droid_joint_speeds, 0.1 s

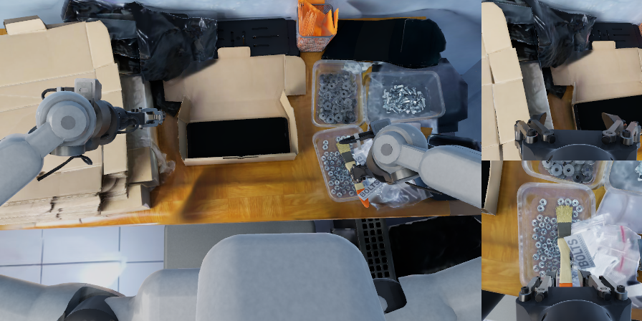R joints 75 26 -136 126 141 -38 40, 296 -300 72, 0 0 -100, 22 -97 0, 34. L joints 134 16 -101 -122 -148 40 -50, 423 202 217, 35 -28 -90, -12 -96 25, 88. Camera 91 1 1241, 21 0 -98, -2 -100 0

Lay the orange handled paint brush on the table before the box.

[0.13, 0.21, -0.24, 0.00, -0.01, 0.18, -0.27, 0.62, -0.36, 0.01, 0.40, 0.01, 0.02, -0.02, 0.15, 0.00]
